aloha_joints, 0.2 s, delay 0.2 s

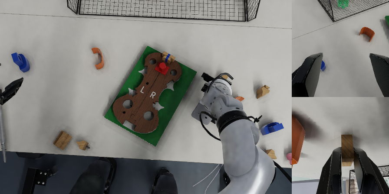R joints -100 -38 128 31 -14 -10 30, 401 -180 25, 46 -17 -87, 34 94 0, 14. L joints 34 78 49 -10 -70 34 -31, 279 308 172, 81 -29 -50, -34 -94 -1, 59. Camera 144 -33 823, 22 5 -97, 21 -98 0
[0.589, 1.361, 0.856, -0.168, -1.219, 0.592, -0.535, 0.72, -1.741, -0.670, 2.240, 0.545, -0.241, -0.182, 0.530, 0.17]

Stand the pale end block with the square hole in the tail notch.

[0.589, 1.361, 0.856, -0.168, -1.219, 0.592, -0.535, 0.73, -1.872, -0.784, 2.188, 0.392, -0.119, -0.214, 0.630, 0.00]
